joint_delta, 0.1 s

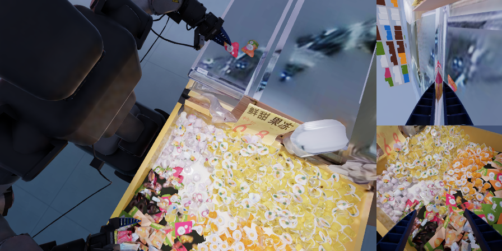R joints 29 -47 -38 -127 86 -66 48, 300 -338 368, 61 46 -64, 59 -81 -2, 86. L joints 41 21 54 -132 -95 -51 31, 257 478 397, 88 3 -47, -46 -9 -88, 11. Camera 369 -104 1081, -13 25 -96, 89 46 0

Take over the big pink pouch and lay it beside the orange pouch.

R512508491503499499484501 L502491517543467523505489
